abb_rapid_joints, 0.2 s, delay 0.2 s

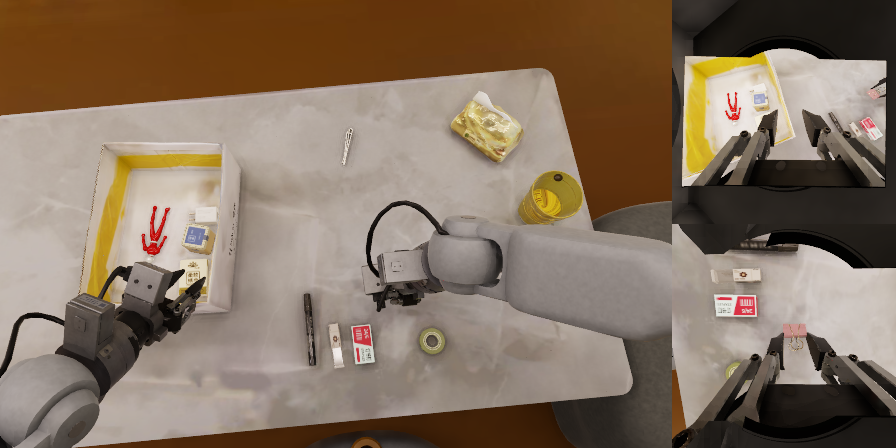R joints 24 59 -95 88 49 -29 -27, 454 -62 64, 5 27 -96, 100 2 5, 32. L joints -43 -16 107 -116 -90 15 -14, 477 255 196, 57 -32 -76, -43 -90 5, 38. Camera 317 37 955, 29 -3 -96, -10 -100 0
T_ROB_R: MoveAbsJ [23.8,59.0,-94.7,87.8,48.9,-28.7,-26.6], vmax, fine, tool0;
T_ROB_R: g_MoveTo 32.0;
T_ROB_L: MoveAbsJ [-42.8,-15.6,106.6,-115.7,-90.4,14.6,-13.6], vmax, fine, tool0;
T_ROB_L: g_MoveTo 37.5;

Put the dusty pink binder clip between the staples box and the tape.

T_ROB_R: MoveAbsJ [25.2,56.1,-98.1,97.2,52.6,-31.2,-20.3], vmax, fine, tool0;
T_ROB_R: g_MoveTo 18.6;
T_ROB_L: g_MoveTo 38.3;
